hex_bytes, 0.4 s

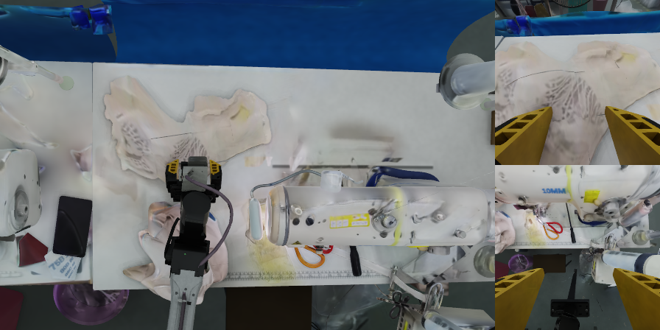R 422 803 -407, 1 88 48, 100 0 -1, 94. L -14 1065 -42, 1 62 78, 100 0 -1, 71. Camera 1107, 11 99 -4, 99 -11 0

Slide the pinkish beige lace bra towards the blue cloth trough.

8008008008008008000007EF7F280B8007F7807B1D
